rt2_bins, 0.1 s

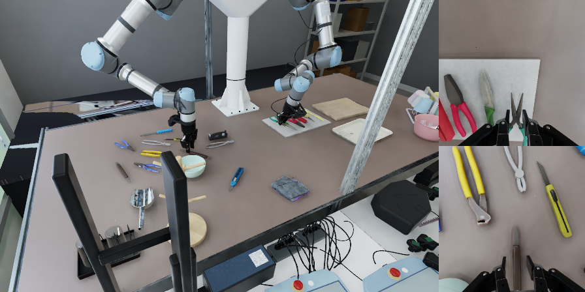R 404 -512 33, 0 0 -100, -62 79 0, 43. L 416 91 46, -34 0 -94, 1 -100 0, 27. Camera 1445 -870 789, -74 38 -56, 45 89 0

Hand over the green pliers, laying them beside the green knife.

0 128 128 126 128 128 128 131 128 128 126 128 128 128 255
